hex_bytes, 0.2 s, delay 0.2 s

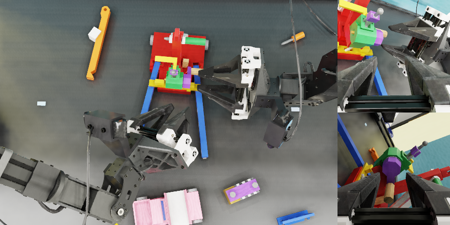R 57 678 251, -100 2 8, 1 -92 39, 34. L 6 646 187, 53 27 80, 76 -57 -31, 35. Camera 780, -1 96 27, 100 1 0

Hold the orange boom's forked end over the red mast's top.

7E18576B490F89971D66780285A8066F77459815B5
